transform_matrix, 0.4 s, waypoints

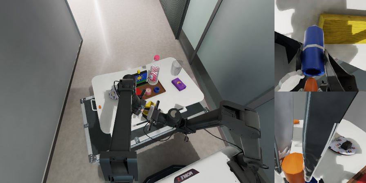R 408 81 77, 70 71 -11, 70 -65 29, 22. L 394 86 122, -5 -33 -94, 59 -77 24, 12. Camera 142 209 709, 52 -20 -83, -37 -93 0
right matrix: -0.137 0.702 0.699 0.408 0.283 -0.649 0.707 0.081 0.949 0.295 -0.109 0.077; gripper: 0.022
left matrix: 0.806 0.590 -0.048 0.394 0.544 -0.770 -0.334 0.086 -0.234 0.243 -0.942 0.122; gripper: 0.012

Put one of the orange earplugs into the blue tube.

right matrix: -0.137 0.702 0.699 0.408 0.282 -0.648 0.707 0.081 0.949 0.294 -0.109 0.077; gripper: 0.000
left matrix: 0.813 0.580 -0.049 0.399 0.533 -0.775 -0.338 0.086 -0.234 0.249 -0.940 0.112; gripper: 0.000
